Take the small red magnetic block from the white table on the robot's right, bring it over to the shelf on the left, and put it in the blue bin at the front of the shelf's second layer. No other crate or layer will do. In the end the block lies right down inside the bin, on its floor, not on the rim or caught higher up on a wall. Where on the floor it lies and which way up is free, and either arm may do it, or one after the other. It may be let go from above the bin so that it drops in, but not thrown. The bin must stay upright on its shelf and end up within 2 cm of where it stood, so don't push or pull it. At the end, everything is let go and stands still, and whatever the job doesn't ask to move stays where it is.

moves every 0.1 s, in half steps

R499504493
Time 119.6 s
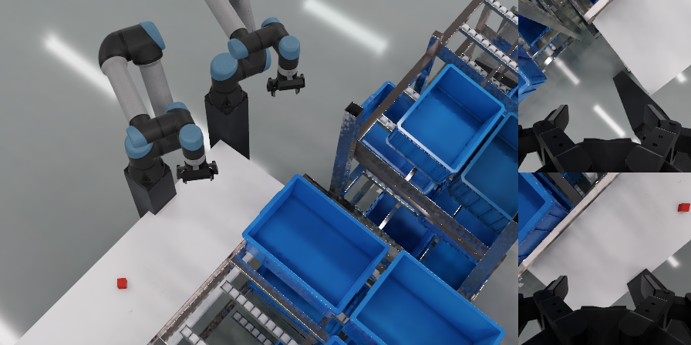C560 R448999530500600499401500486085 L528999629497600503401498483085

R498516471
R494538438
R486562404
R474584377
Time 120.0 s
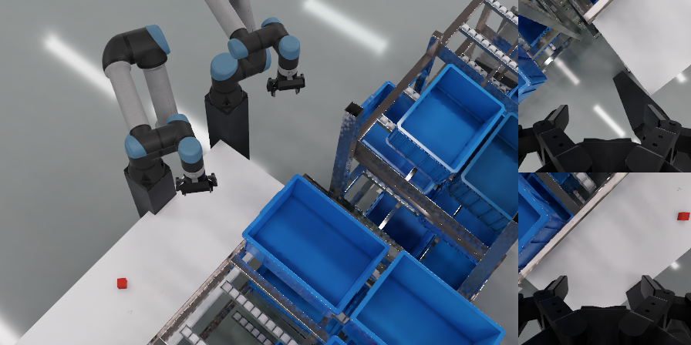C560 R447999518501600498401500486085 L528999629497600503401498483085

R458604360501502502500
R439626349
R415644348
R392660354503502500500
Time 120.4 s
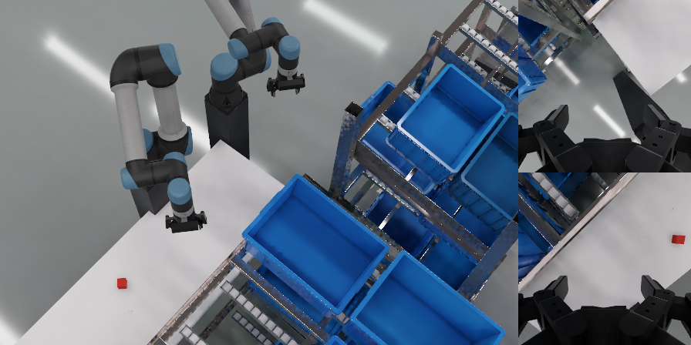C560 R435999490500600498401500487085 L528999629497600503401498483085

R370672368
R352682390503504500500
R341686414
R333686443
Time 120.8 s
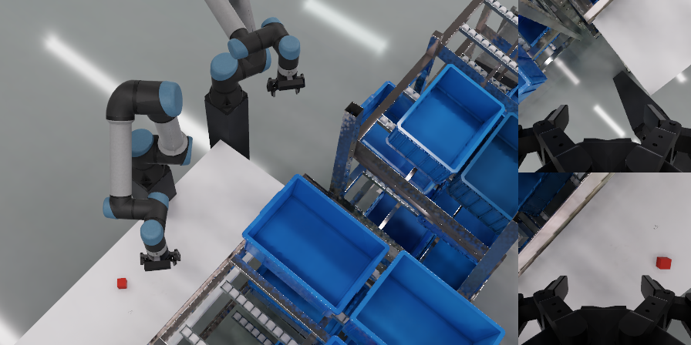C560 R409999470500600498401500489085 L528999629497600503401498483085

R334680471503502500500
R342670497
R356658517
R372642535502502499500
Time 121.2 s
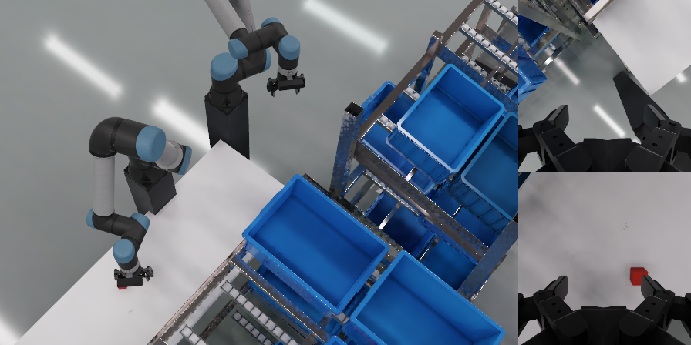C560 R383999467499600499401499490085 L528999629497600503401498483085

R391624546
R413604551
R432582549
R453560540
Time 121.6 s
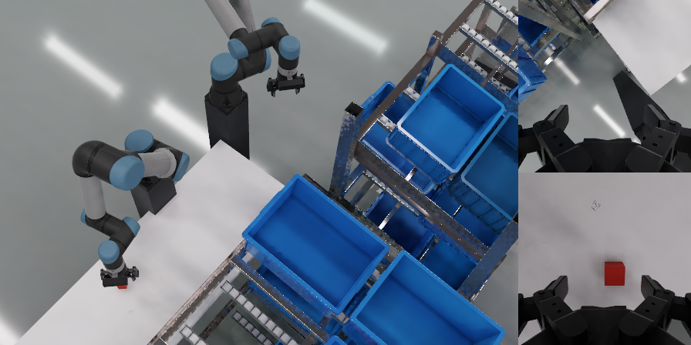C560 R365999475500600499400500490085 L528999629497600503401498483085

R473536527
R491518515
R500506510
R503504508
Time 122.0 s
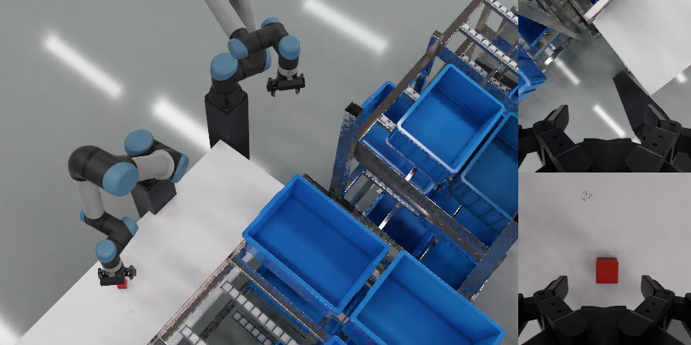C560 R362999477500600499400500490085 L528999629497600503401498483085

R502504506
R501502504
R501502504
R502502503
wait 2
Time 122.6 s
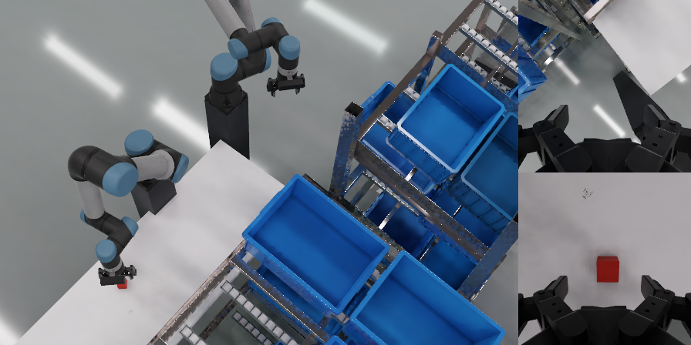C560 R362999478500600499400500491085 L528999629497600503401498483085

R497512502503502500487
R495524504503502500487
R495522504503500500488
R497522502
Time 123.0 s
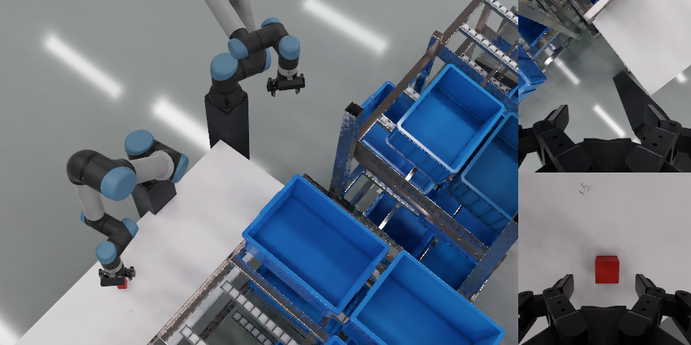C560 R362999479500600501400500491072 L528999629497600503401498483085

R496524501
R496530501
R494528499
R497530500
